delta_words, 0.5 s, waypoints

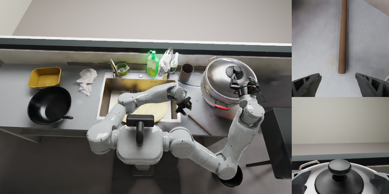R 552 779 533, 18 15 97, 98 -1 -18, 79. L 315 1132 466, 51 82 -25, -68 20 -71, 44. Camera 1191, 0 89 46, 100 0 0

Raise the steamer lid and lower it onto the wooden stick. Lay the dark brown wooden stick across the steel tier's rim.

R right 2 up 1 near 1 tipaway 0 L right 7 near 1 cw 1 close 1
